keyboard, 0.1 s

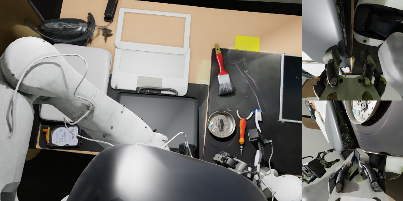R 202 962 22, -62 66 41, 55 75 -36, 0. L -2 942 16, 0 100 0, -7 0 -100, 70. Camera 1024, 0 98 21, 100 0 0

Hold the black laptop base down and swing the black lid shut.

R> d1 r1 L> f5 s1
